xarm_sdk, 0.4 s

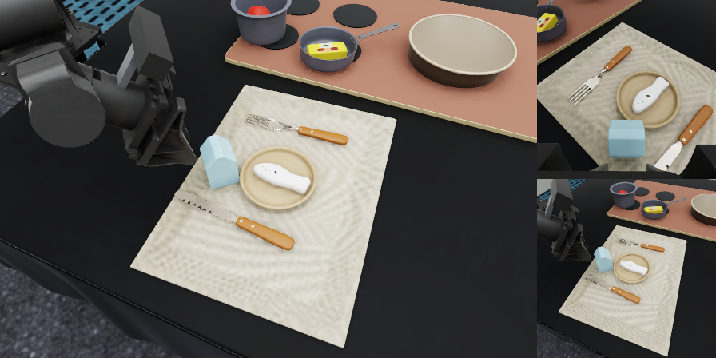R 485 -202 92, 56 52 -65, 68 -73 0, 40. Camera 731 -447 468, -25 52 -82, 92 40 -2
arm.set_servo_cartesian([484.7, -202.5, 91.5, 179.8, -49.8, 43.1])
arm.set_gripper_position(464)

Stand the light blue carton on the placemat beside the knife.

arm.set_servo_cartesian([484.4, -201.9, 92.6, 180.9, -49.5, 42.3])
arm.set_gripper_position(848)
